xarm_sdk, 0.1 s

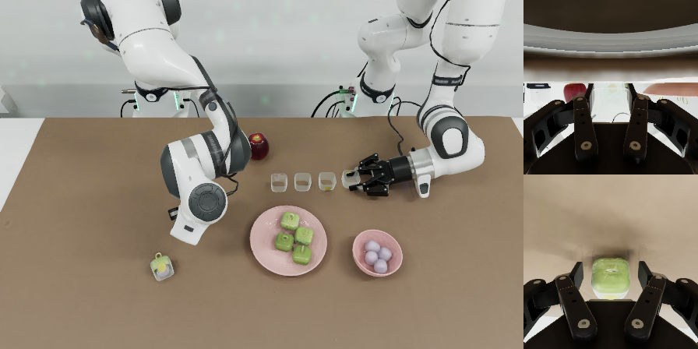R 523 -214 27, -48 -21 -85, 39 -92 0, 68. L 434 235 18, 0 -92 -39, 100 0 0, 44. Camera 1042 -65 880, -59 3 -81, 3 100 2
right.set_servo_cartesian([522.8, -213.7, 27.4, 180.0, 31.7, 23.0])
right.set_gripper_position(659)
left.set_servo_cartesian([434.5, 235.4, 17.6, 179.6, 67.0, 89.7])
left.set_gripper_position(428)

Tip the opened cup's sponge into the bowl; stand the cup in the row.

right.set_servo_cartesian([522.8, -213.5, 27.6, 180.0, 31.7, 23.0])
right.set_gripper_position(660)
left.set_servo_cartesian([434.9, 235.4, 17.1, 179.6, 67.1, 89.7])
left.set_gripper_position(195)
